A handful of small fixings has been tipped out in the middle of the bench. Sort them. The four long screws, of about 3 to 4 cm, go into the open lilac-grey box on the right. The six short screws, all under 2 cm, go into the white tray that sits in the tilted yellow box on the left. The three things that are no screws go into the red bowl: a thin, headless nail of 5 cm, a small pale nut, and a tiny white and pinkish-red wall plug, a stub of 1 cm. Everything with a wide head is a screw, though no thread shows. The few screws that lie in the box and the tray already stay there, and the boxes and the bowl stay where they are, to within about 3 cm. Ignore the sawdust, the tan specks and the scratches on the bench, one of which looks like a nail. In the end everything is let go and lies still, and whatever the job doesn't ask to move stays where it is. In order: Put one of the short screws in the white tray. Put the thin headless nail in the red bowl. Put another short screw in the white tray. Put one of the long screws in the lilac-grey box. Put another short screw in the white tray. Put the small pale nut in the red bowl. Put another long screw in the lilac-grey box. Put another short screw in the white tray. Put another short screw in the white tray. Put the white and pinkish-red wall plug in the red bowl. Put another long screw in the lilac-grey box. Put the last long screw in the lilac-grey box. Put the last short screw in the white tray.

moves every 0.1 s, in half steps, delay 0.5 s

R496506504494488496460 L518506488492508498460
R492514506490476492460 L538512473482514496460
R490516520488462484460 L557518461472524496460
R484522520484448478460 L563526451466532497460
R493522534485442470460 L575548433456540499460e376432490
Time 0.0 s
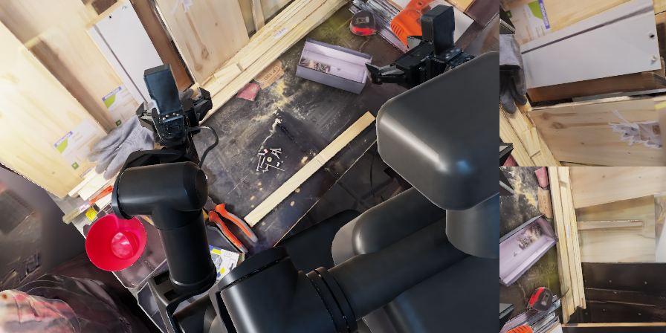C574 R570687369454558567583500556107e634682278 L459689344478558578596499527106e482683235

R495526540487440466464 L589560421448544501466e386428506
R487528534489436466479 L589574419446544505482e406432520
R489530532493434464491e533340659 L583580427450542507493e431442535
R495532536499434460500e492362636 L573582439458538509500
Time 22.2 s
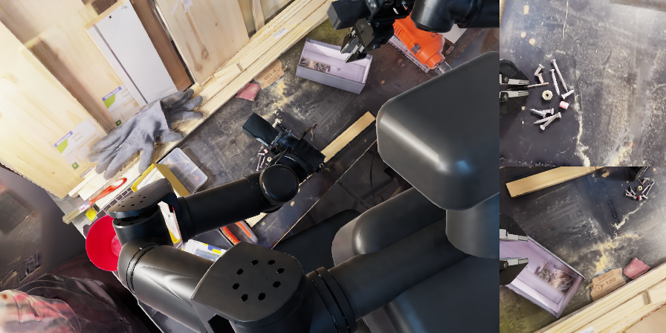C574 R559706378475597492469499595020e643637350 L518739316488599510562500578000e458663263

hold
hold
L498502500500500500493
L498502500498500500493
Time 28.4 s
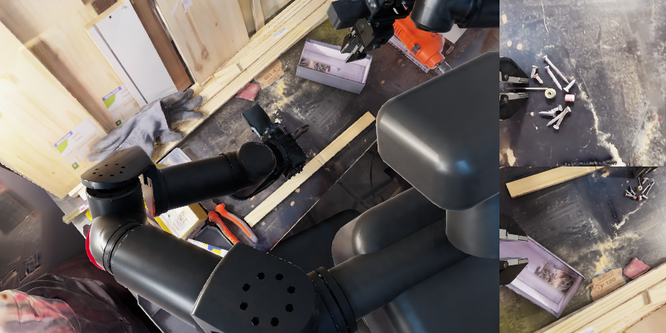C574 R559706378475597492469499595020e643637350 L516739314499600502584500554012e450648272

hold
L500502500500500500487
L500502500500500500487
L500502500500500500495
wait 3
L494480494502504502500
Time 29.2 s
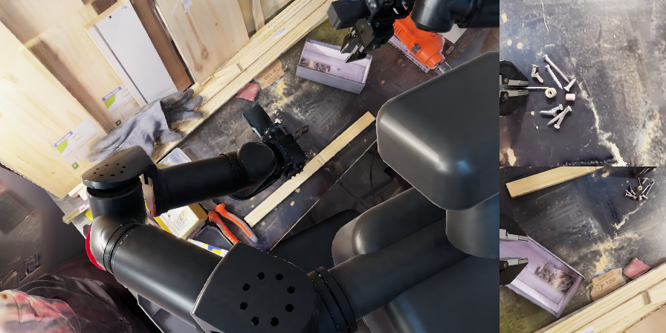C574 R559706378475597492469499595020e643637350 L517740314499600502584500554001e450648272

L488458490506508504500
L466442479516520510500
L447438467526532514500
L447454461524532512500
L453468463520526510500
L468482475514516506500
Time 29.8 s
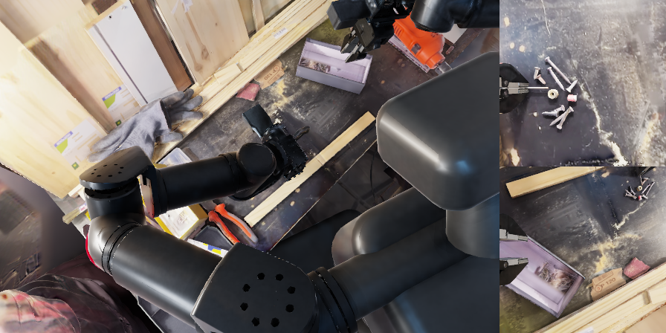C574 R559706378475597492469499595020e643637350 L516736313498600504586500552001e448645269

L482490482508510502500
L492494494504506502500
hold
hold
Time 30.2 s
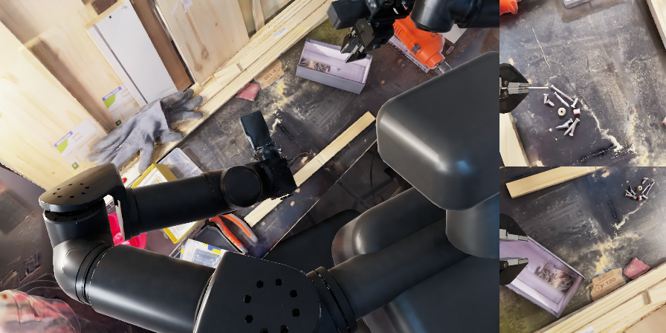C574 R559706378475597492469499595020e643637350 L506726307493597523595500531001e440638260

hold
hold
L478490490500506500500
L458480481500514500500
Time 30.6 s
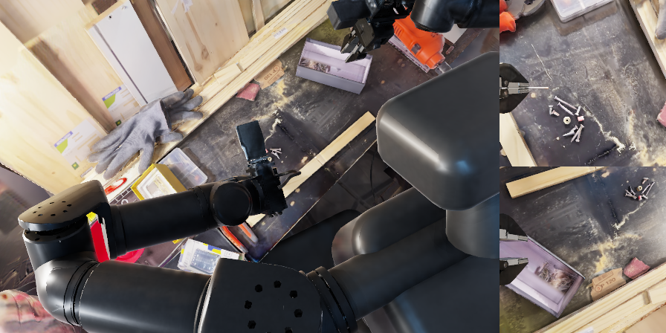C574 R559706378475597492469499595020e643637350 L503725304493596527596500527001e437635254

L424466471500520500500
L403454464500526500500
L381448460502528502500
L375446458502532502500
L371448456502532502500
L367450460504530504500
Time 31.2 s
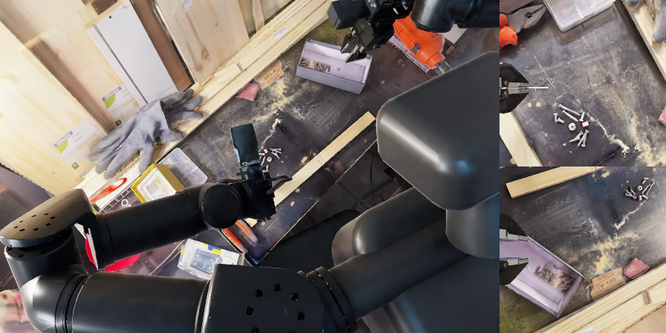C574 R559706378475597492469499595020e643637350 L496722300497596526599499516001e435628244

L375460462504528504500
L420474475502516502500
L432480475502516500500
L446486477500516500500e519484464
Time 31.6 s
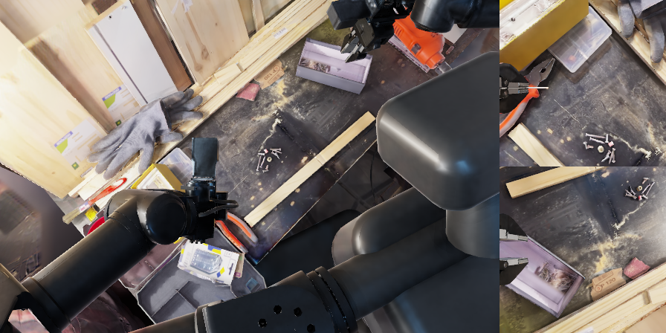C574 R559706378475597492469499595020e643637350 L473712289504597525599498489001e435618219

L425494463498518500500e523476458
L443500469498518500500
L421504451496520500500
L411510455500528500500
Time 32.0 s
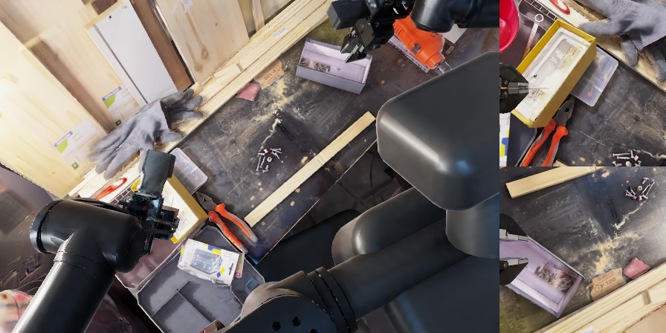C574 R559706378475597492469499595020e643637350 L453707283508596526596500471001e441616201

L403522446498522502500
L437522461496516498500
L456520471496508500500
L480512488
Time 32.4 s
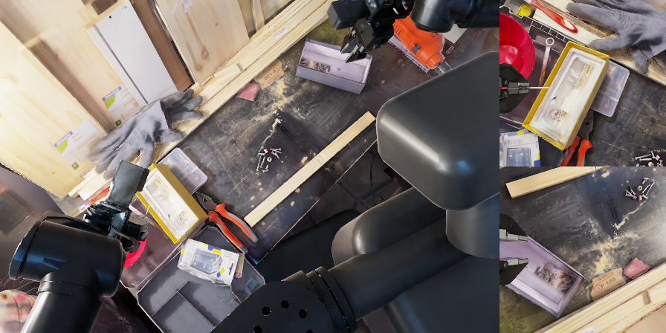C574 R559706378475597492469499595020e643637350 L440705277512596524590500455001e445613194

L496506494
hold
hold
L500520494492502504500
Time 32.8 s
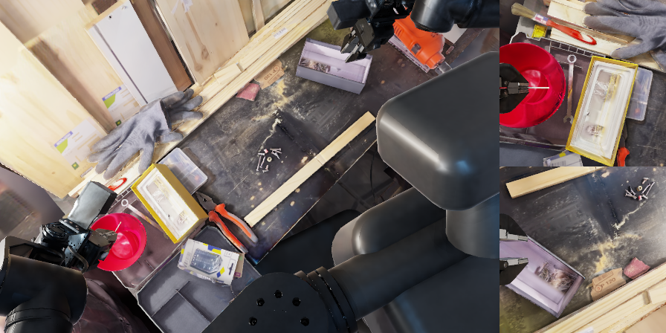C574 R559706378475597492469499595020e643637350 L425709270514597522583501444001e447612192

L500538490484502508500
L502564492486500506500
L502584494490500504500
L504580490492500502500
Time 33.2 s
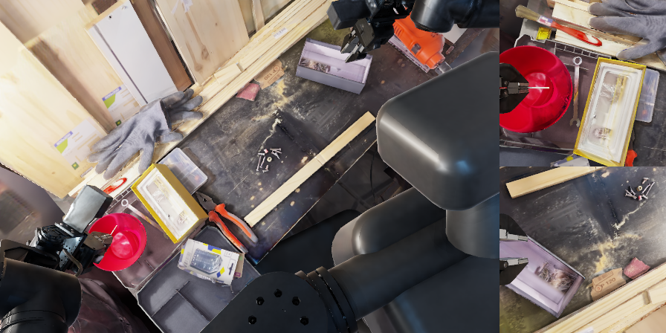C574 R559706378475597492469499595020e643637350 L424709269514597521583501445001e446612193

L506566494
L502544496
L502528496
L500512498
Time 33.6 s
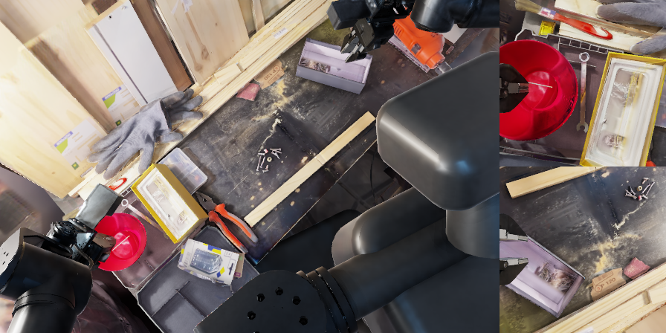C574 R559706378475597492469499595020e643637350 L423721268508599513583501444000e443614199

L502504498
hold
hold
L500500500500500500514
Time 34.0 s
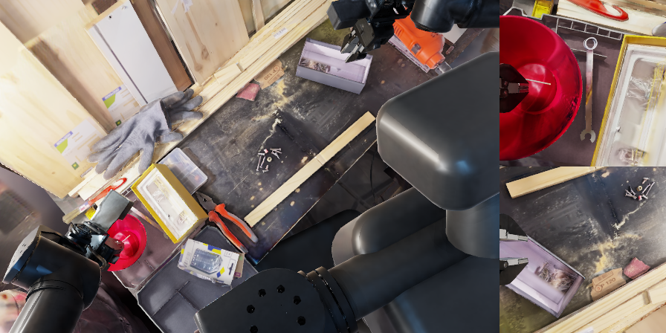C574 R559706378475597492469499595020e643637350 L423731267508599511583500444000e440616204

L500500500500500500514
L500474500500500500512
L498450498
L502414508504498500500
L512392516504494500500
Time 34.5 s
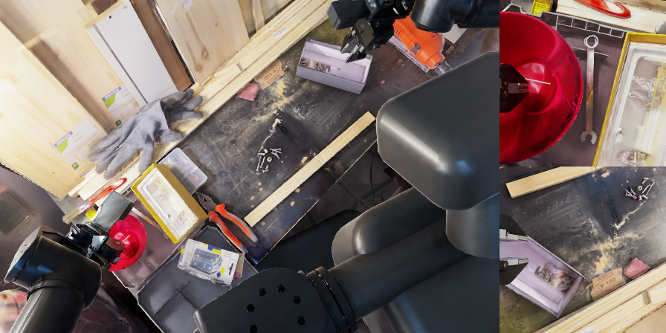C574 R559706378475597492469499595020e643637350 L423731267508599511583500444002e440616204

L551410543510484500500
L589438567514476496500
L613470576514474494500
L613486580516474496500
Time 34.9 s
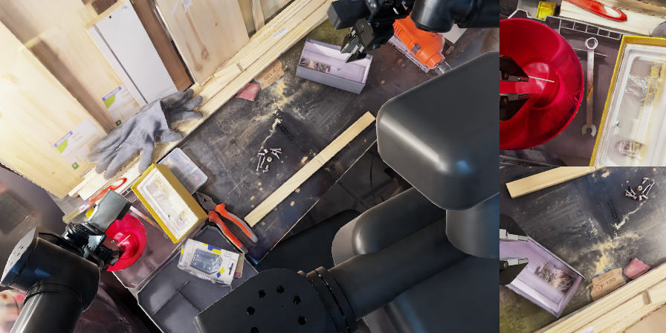C574 R559706378475597492469499595019e643637350 L425722266509599511583498444014e441615201

L617498576516474496500
L613504574514472496500e467506569
L615512574514472496500
L617520568514472496500
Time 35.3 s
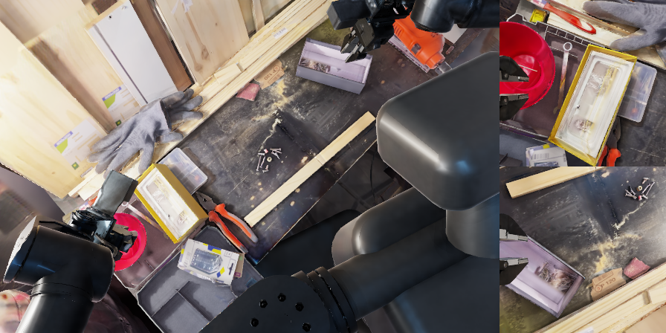C574 R559706378475597492469499595019e643637350 L440710277509598520592500460014e443614199

L621526560512474496500
L625530558512474496500
L627534558512474496500
L627540554510474498500e518600618
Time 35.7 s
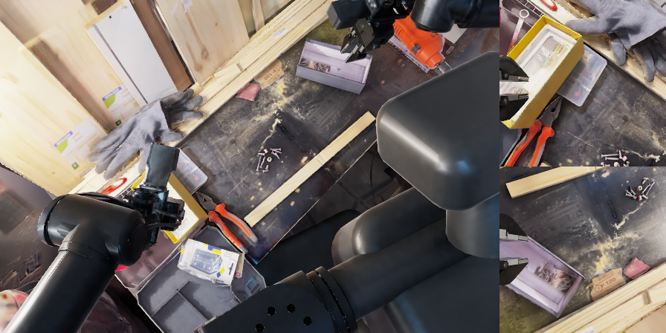C574 R559706378475597492469499595019e643637350 L464710293505594533598501482014e437617212

L625548556510474498500e542622613
L629552558512474496500
L609552546510478498500
L591550538508482500500
